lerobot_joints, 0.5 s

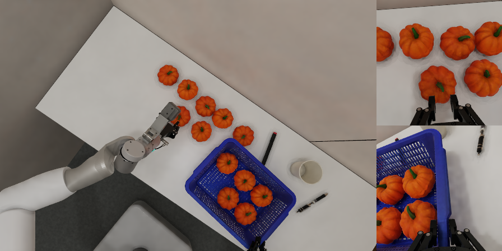R joints -4 23 -1 -122 65 45 -32, 463 -223 92, 78 19 -59, -6 -92 -38, 17. L joints -59 50 56 -86 -102 44 42, 600 285 111, 61 -3 -79, 0 -100 4, 23. Camera 566 191 1012, 6 5 -100, 63 -78 0
{"right_j1.pos": -4.2, "right_j2.pos": 22.8, "right_j3.pos": -1.5, "right_j4.pos": -121.8, "right_j5.pos": 64.9, "right_j6.pos": 45.0, "right_j7.pos": -32.5, "right_grip.pos": 23, "left_j1.pos": -59.0, "left_j2.pos": 50.2, "left_j3.pos": 55.8, "left_j4.pos": -86.4, "left_j5.pos": -102.3, "left_j6.pos": 43.9, "left_j7.pos": 42.4, "left_grip.pos": 32}

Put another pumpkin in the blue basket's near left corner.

{"right_j1.pos": -4.2, "right_j2.pos": 22.8, "right_j3.pos": -1.5, "right_j4.pos": -121.8, "right_j5.pos": 64.9, "right_j6.pos": 45.0, "right_j7.pos": -32.5, "right_grip.pos": 0, "left_j1.pos": -58.8, "left_j2.pos": 46.4, "left_j3.pos": 57.8, "left_j4.pos": -79.6, "left_j5.pos": -96.4, "left_j6.pos": 42.0, "left_j7.pos": 36.8, "left_grip.pos": 33}
